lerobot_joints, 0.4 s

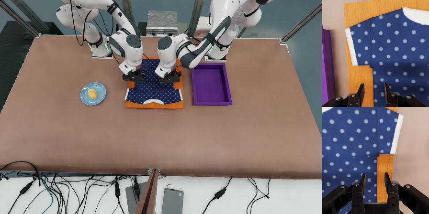R joints 31 11 17 -126 -14 128 56, 368 -166 142, 0 -18 -98, 0 -98 18, 40. L joints -17 22 -35 -113 21 120 -66, 373 99 143, 0 17 -99, 0 -99 -17, 40. Camera 838 29 932, -32 -1 -95, -2 100 0
{"right_j1.pos": 30.6, "right_j2.pos": 10.6, "right_j3.pos": 16.5, "right_j4.pos": -125.8, "right_j5.pos": -13.6, "right_j6.pos": 128.1, "right_j7.pos": 56.4, "right_grip.pos": 45, "left_j1.pos": -17.4, "left_j2.pos": 22.4, "left_j3.pos": -35.1, "left_j4.pos": -112.9, "left_j5.pos": 20.8, "left_j6.pos": 120.5, "left_j7.pos": -65.6, "left_grip.pos": 45}

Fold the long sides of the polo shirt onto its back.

{"right_j1.pos": 30.6, "right_j2.pos": 10.3, "right_j3.pos": 16.5, "right_j4.pos": -126.3, "right_j5.pos": -13.5, "right_j6.pos": 128.3, "right_j7.pos": 56.4, "right_grip.pos": 45, "left_j1.pos": -17.3, "left_j2.pos": 22.2, "left_j3.pos": -35.1, "left_j4.pos": -113.6, "left_j5.pos": 20.8, "left_j6.pos": 121.0, "left_j7.pos": -65.5, "left_grip.pos": 45}
